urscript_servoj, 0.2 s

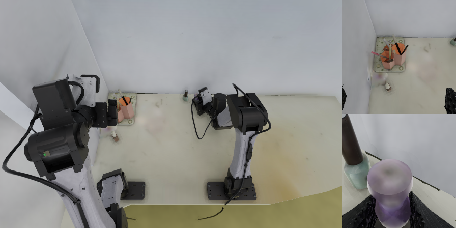R joints 6 123 44 54 -26 -12, 465 -114 19, 77 50 -39, 55 -84 1, 31. L joints 19 52 98 -87 15 13, 169 244 394, 78 0 -63, -1 -100 -1, 94. Camera -141 44 856, 52 -2 -85, 0 -100 3
servoj([0.0989, 2.1467, 0.7646, 0.9432, -0.4456, -0.2021]) # right
rq_move(171) # right
servoj([0.3315, 0.9032, 1.7101, -1.5108, 0.2633, 0.2212]) # left
rq_move(0) # left

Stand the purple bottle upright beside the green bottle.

servoj([0.0994, 2.1751, 0.8029, 1.0497, -0.4338, -0.1462]) # right
rq_move(255) # right
